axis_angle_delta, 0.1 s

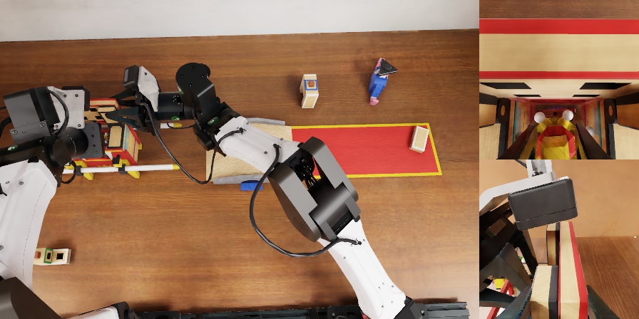R 416 270 198, -1 100 -1, 100 1 -2, 31. L 385 326 152, 58 1 -81, 2 -100 0, 27. Camera 66 30 793, 36 -1 -93, -3 -100 0

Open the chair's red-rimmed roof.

right rotation: 0.06 0.51 -0.86 0.1; gripper: 0.0
left position: -0.2 -0.1 0.2; rotation: -0.80 0.41 -0.43 0.2; gripper: 2.7
